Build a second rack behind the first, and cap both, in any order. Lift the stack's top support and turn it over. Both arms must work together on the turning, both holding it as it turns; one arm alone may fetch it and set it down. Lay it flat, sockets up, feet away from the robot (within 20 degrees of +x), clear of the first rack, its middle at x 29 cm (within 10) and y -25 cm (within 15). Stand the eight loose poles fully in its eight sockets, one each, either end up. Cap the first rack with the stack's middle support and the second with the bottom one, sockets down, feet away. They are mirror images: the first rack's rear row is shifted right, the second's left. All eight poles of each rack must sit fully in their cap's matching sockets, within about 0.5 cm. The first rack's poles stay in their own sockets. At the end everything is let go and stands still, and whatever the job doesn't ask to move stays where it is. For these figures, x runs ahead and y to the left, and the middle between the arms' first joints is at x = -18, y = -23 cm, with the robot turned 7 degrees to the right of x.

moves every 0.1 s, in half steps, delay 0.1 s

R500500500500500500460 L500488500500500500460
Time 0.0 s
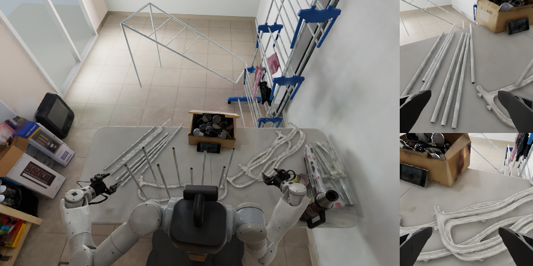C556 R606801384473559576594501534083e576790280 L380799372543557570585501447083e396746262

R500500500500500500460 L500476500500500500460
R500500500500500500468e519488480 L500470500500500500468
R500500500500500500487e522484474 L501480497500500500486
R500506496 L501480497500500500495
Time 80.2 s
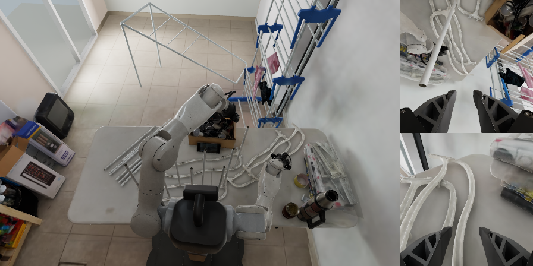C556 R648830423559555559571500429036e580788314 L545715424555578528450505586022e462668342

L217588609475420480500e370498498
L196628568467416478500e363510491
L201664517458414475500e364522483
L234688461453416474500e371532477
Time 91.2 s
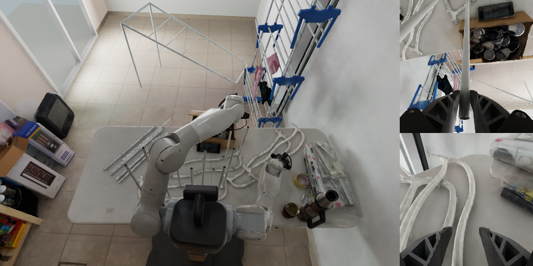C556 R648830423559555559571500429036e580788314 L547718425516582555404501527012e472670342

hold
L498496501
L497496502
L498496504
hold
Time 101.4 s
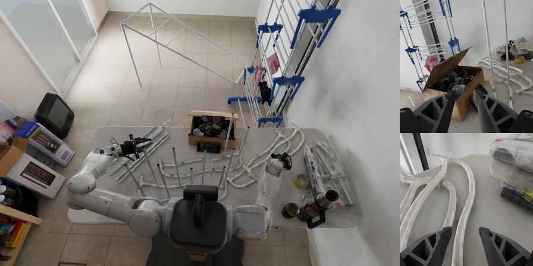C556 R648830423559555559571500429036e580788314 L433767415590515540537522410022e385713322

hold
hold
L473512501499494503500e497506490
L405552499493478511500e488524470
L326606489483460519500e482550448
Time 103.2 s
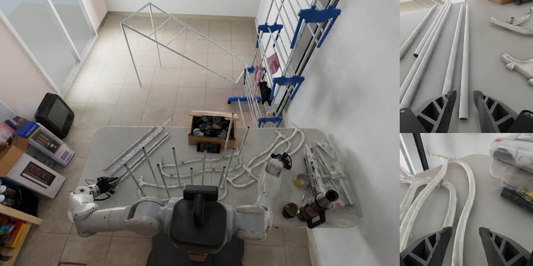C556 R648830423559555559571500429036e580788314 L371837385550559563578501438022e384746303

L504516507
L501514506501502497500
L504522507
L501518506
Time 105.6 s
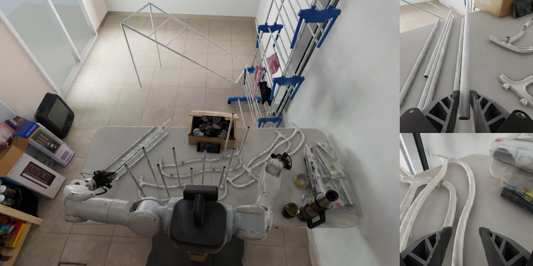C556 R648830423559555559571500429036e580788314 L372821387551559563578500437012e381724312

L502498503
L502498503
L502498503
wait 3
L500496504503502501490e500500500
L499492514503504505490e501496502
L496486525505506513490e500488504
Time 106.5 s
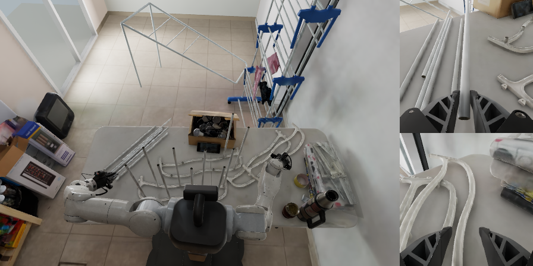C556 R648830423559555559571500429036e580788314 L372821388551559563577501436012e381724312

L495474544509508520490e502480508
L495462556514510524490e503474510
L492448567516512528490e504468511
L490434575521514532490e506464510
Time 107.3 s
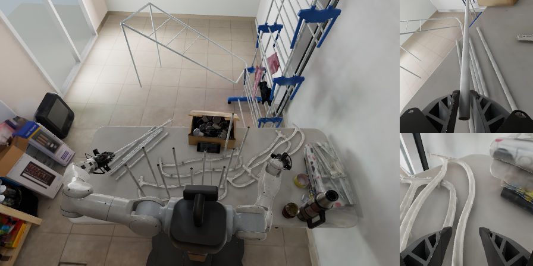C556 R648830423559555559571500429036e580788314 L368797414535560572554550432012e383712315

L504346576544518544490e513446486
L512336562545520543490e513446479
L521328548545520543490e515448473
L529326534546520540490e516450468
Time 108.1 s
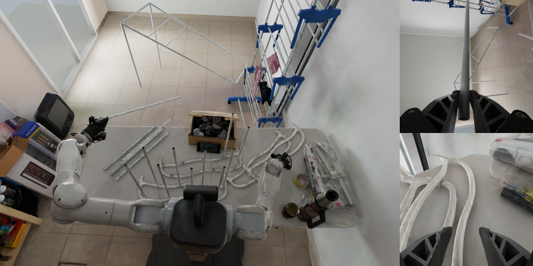C556 R648830423559555559571500429036e580788314 L378730432533525591489597478012e389692304

L548382468532520528490e516476459
L544402464527518524490e514480460
L539420464523514519490e512484465
L532440468518512515490e511488471
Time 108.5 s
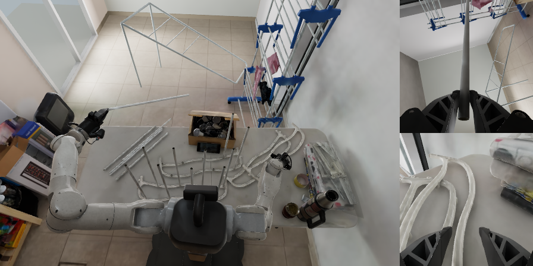C556 R648830423559555559571500429036e580788314 L388706425543511590469595503012e392687296

L524456473513508511490e509492479
L512478484507504508490e505496485
L503490494e501498495
L499496498
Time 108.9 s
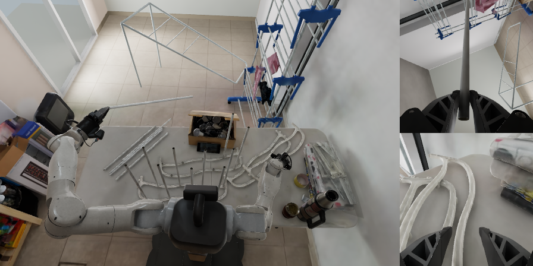C556 R648830423559555559571500429036e580788314 L392699421547508588463592512012e393686292

L499496498
L499496498
hold
hold
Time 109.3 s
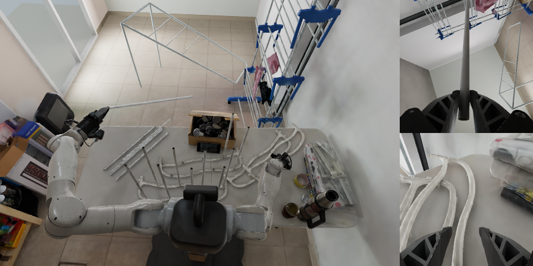C556 R648830423559555559571500429036e580788314 L392699421547507588463592512012e394685292

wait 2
L505494501501502502490e503498501
L524474502503504510490e510486501
L550448503503506521490e523468500
L581430504504512532490e538452501
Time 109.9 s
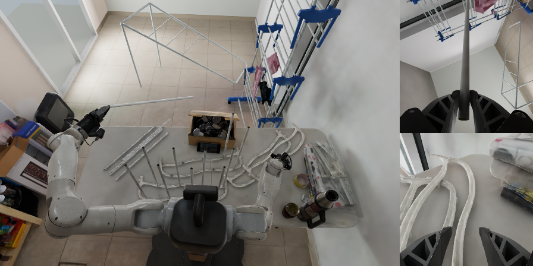C556 R648830423559555559571500429036e580788314 L395695421548509587458590514012e396683292

L614424506506518543490e549442509
L648428510505522550490e563436513
L681442510504526555490e574434517
L709468507502530559490e583436524
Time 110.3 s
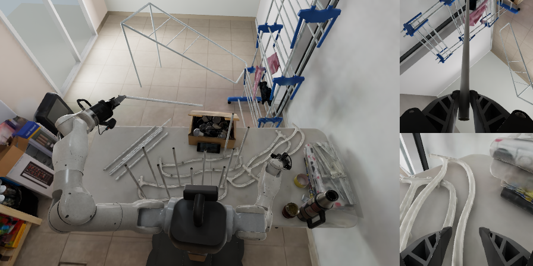C556 R648830423559555559571500429036e580788314 L422679422554522581434571525012e407671294

L730498500499534563490e593440530
L741532491497538564490e600446537
L743566478495540563490e602456541
L733596464493542560490e600468542
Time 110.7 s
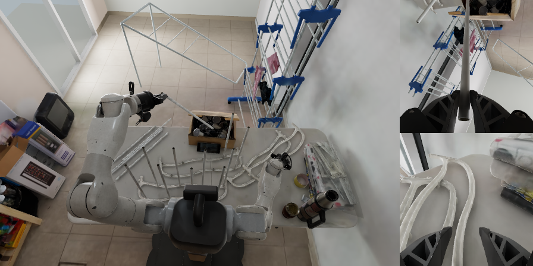C556 R648830423559555559571500429036e580788314 L470680421557548567418535545012e427659300

L712616448491544553490e597478541
L682626440490540547490e591488538
L651622434492536542490e579494533
L617608438492532534490e564500528
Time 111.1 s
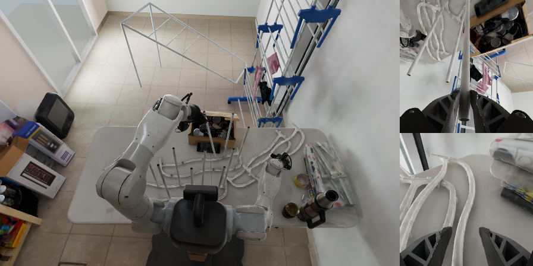C556 R648830423559555559571500429036e580788314 L512703409551572547427508567012e446655307

L581584449492524523490e547502522
L547552469495514512490e526502513
L516520488499504505490e510502506
L502506499
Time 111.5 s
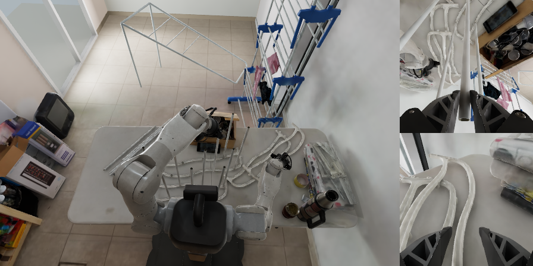C556 R648830423559555559571500429036e580788314 L527717401545581537437500577012e455655311

hold
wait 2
L505502504
L506504510
L505504513
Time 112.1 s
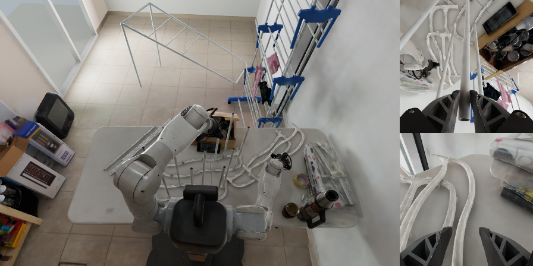C556 R648830423559555559571500429036e580788314 L527718401545582537436500577012e456655312

L504504511
L503504510
L501504511
L501502511
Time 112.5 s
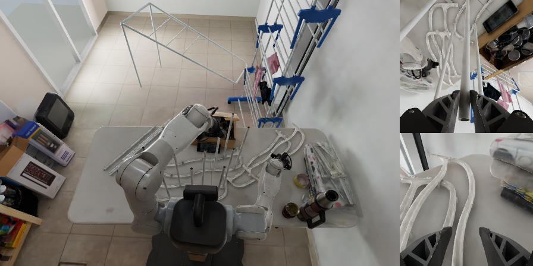C556 R648830423559555559571500429036e580788314 L528719403545582537437500577012e457655314

L501502511
L501504511
L500504509
L500502509
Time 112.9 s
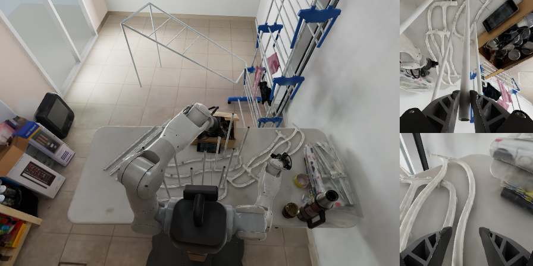C556 R648830423559555559571500429036e580788314 L529720404545582536437500577012e458655315

L500502509
L501502511e513502502
L500504512e514502501
L501502511
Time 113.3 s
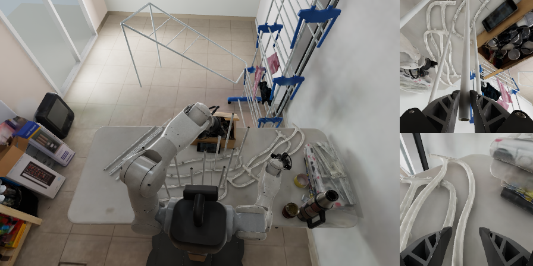C556 R648830423559555559571500429036e580788314 L529721406545582537437500577012e459656316

L502502508
L502500503
hold
hold
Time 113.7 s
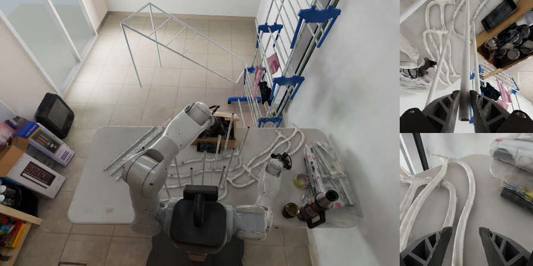C556 R648830423559555559571500429036e580788314 L530721407545582537437500577012e460656317

hold
L498502504
L496506505
L498506504
L498506501
L498508501
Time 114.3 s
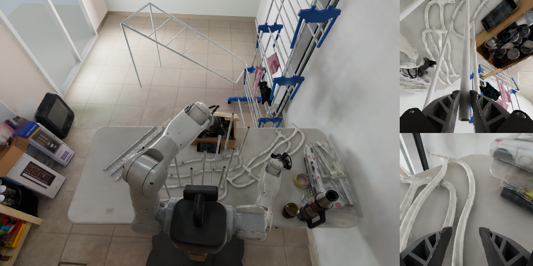C556 R648830423559555559571500429036e580788314 L530722408545581537436500577012e460656317

L497512499
L497510499
L498508501
L498510501
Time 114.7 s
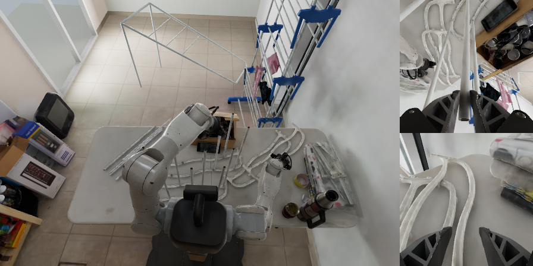C556 R648830423559555559571500429036e580788314 L529723407545581537437500577012e460656317

L500512500
L500508500
L500508500
L499510498
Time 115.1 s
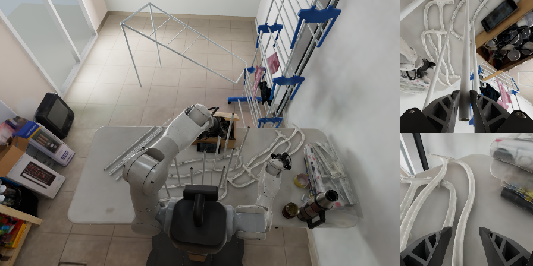C556 R648830423559555559571500429036e580788314 L529724408545581537437500577012e460656318

L497512499
L498508501
L498508501
L500500500
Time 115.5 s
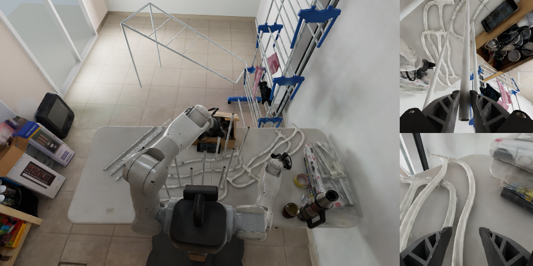C556 R648830423559555559571500429036e580788314 L529726408545581537437500577012e460656318

hold
hold
hold
hold
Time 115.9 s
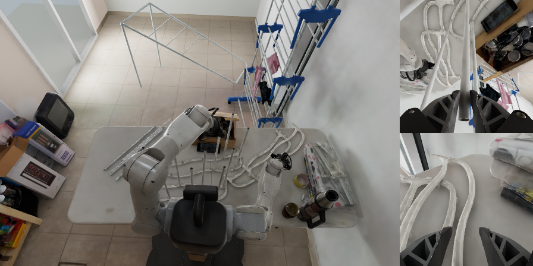C556 R648830423559555559571500429036e580788314 L529726408545581537436500577012e461656318

hold
L500500500500500500514
L500500500500500500511
L500500500500500500508
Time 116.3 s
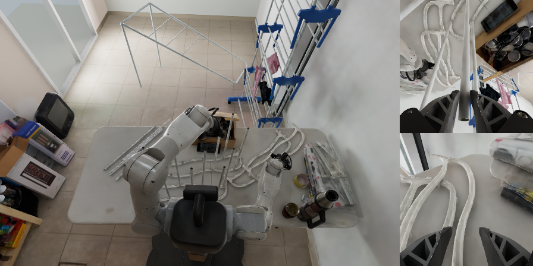C556 R648830423559555559571500429036e580788314 L529726408545581537436500577017e461656318

hold
hold
hold
L500486500
L500470500
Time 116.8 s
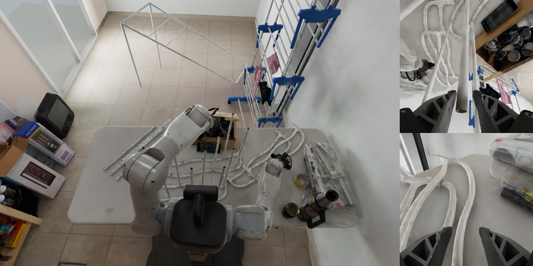C556 R648830423559555559571500429036e580788314 L529725408545582537436500577022e460656318

L497436499
L494410497
L497436499
L501476502
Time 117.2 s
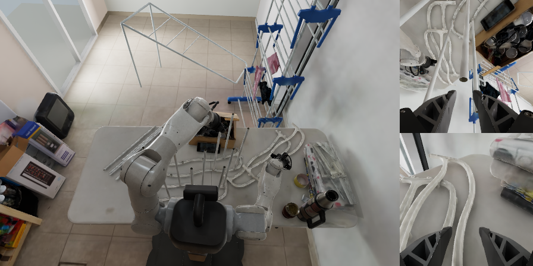C556 R648830423559555559571500429036e580788314 L528714407544582536436500577022e459656316

hold
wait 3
L490494503500498496500e492498498
L466482517498488488500e475498496
L428468535493476476500e453496495
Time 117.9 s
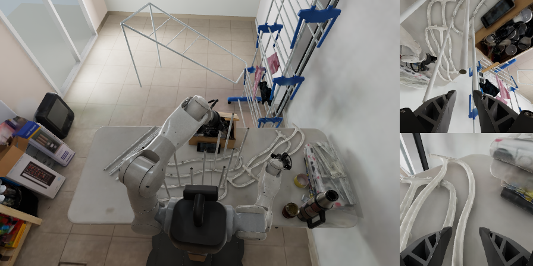C556 R648830423559555559571500429036e580788314 L527711408546580537435502576022e457656316

L392458545489466465500e433498492
L361456552485456453500e415502489
L336464552480450445500e400510486
L318482549473446437500e390520485
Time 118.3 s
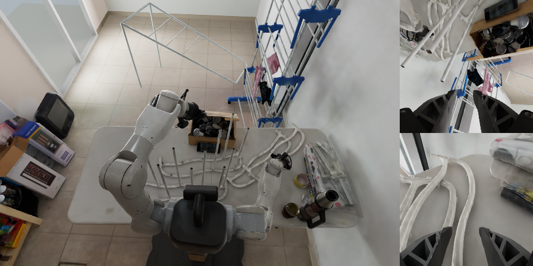C556 R648830423559555559571500429036e580788314 L503702417558569544422530555022e442656314

L309506538469446430500e384532483
L310534526466446425500e382544480
L319560514463448420500e385556480
L338586503461452419500e392566481
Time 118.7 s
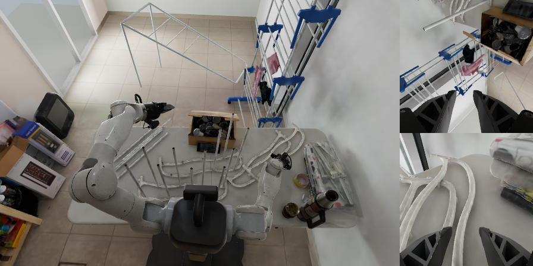C556 R648830423559555559571500429036e580788314 L464704425569545557439578512022e418664310

L364608492457456421500e403574484
L394620484458462423500e416578486
L425620478460468431500e430576490
L451614475464474440500e444570491
